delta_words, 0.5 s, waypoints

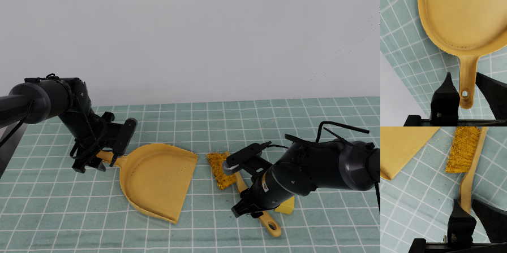R 120 549 279, -12 96 23, 87 -1 49, 36. L -213 516 386, 4 99 14, -31 15 -94, 53. Camera 567, -2 73 68, 100 3 0

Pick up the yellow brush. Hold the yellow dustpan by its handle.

R left 4 down 1 away 3 tipaway 1 tipleft 1 close 9 L down 6 tipaway 1 close 9
